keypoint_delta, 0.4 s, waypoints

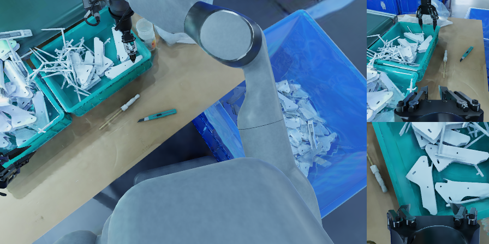R -184 778 439, -5 99 -16, -34 14 93, 80. L -417 676 85, 43 64 63, 82 0 -57, 21. Camera 857, 0 97 24, 100 0 0

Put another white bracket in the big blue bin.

R500504498498500503501499495 L500500500504501498496500503
